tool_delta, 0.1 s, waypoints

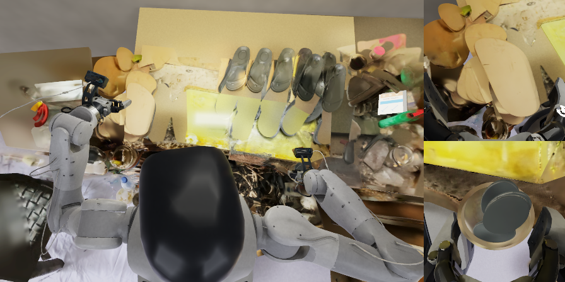R 392 1144 210, 1 94 34, 100 -1 0, 87. L -358 873 455, 26 57 78, 94 4 -34, 126. Camera 1132, 0 95 30, 100 0 0

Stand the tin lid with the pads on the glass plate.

R500500500501501499490
